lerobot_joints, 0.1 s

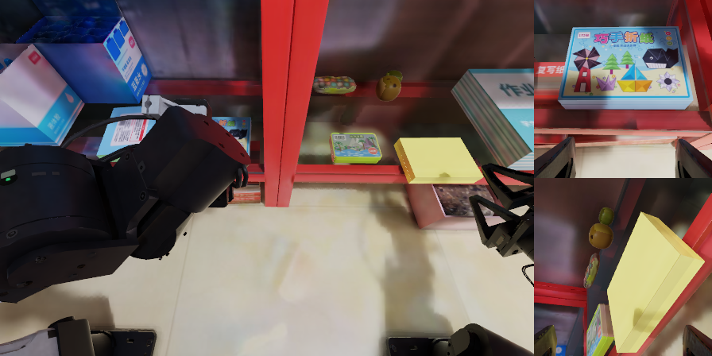R joints -28 24 25 -18 -36 60, 244 -338 60, 96 16 -25, -18 -37 -91, 78. L joints -57 77 70 -49 -41 -43, 270 112 77, 78 1 -62, 0 -100 -1, 63. Camera 62 7 375, 52 1 -85, 2 -100 0
{"right_j1.pos": -27.7, "right_j2.pos": 23.9, "right_j3.pos": 24.6, "right_j4.pos": -18.2, "right_j5.pos": -35.6, "right_j6.pos": 60.0, "right_grip.pos": 79, "left_j1.pos": -56.6, "left_j2.pos": 76.9, "left_j3.pos": 70.2, "left_j4.pos": -49.1, "left_j5.pos": -41.2, "left_j6.pos": -43.3, "left_grip.pos": 64}

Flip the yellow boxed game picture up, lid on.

{"right_j1.pos": -24.1, "right_j2.pos": 24.3, "right_j3.pos": 16.3, "right_j4.pos": -6.8, "right_j5.pos": -33.4, "right_j6.pos": 74.8, "right_grip.pos": 80, "left_j1.pos": -56.6, "left_j2.pos": 76.9, "left_j3.pos": 70.2, "left_j4.pos": -49.1, "left_j5.pos": -41.2, "left_j6.pos": -43.3, "left_grip.pos": 65}
